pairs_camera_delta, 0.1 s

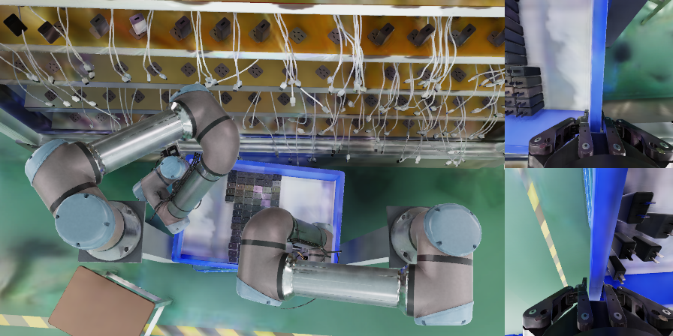R 272 410 1791, 55 18 82, 10 -98 15, 28. L -256 8 1870, 3 3 100, -99 -11 3, 25. Camera 1151, 0 -23 -97

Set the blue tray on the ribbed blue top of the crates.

R: position x=-4 y=-1 z=-6 rotation rx=+0.2 ry=-0.3 rz=+0.1 grip=+11 | L: position x=+1 y=-1 z=-6 rotation rx=-0.1 ry=+0.1 rz=+0.0 grip=+15
